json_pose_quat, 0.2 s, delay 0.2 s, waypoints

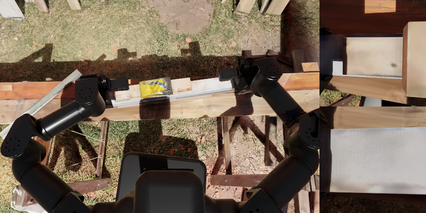R 527 -381 35, 0 1 -100, 99 10 0, 92. L 456 264 71, 0 1 -100, -99 -12 0, 63. Camera 158 13 1015, 26 -1 -97, -2 -100 0
{"right": {"position": [0.527, -0.381, 0.035], "rotation": [0.003, -0.669, -0.743, -0.001], "gripper": 0.092}, "left": {"position": [0.456, 0.264, 0.071], "rotation": [0.003, -0.748, 0.663, 0.003], "gripper": 0.063}}

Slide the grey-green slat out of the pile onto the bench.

{"right": {"rotation": [0.000, -0.667, -0.745, -0.001], "gripper": 0.051}, "left": {"position": [0.456, 0.263, 0.071], "rotation": [0.002, -0.750, 0.661, 0.002], "gripper": 0.022}}
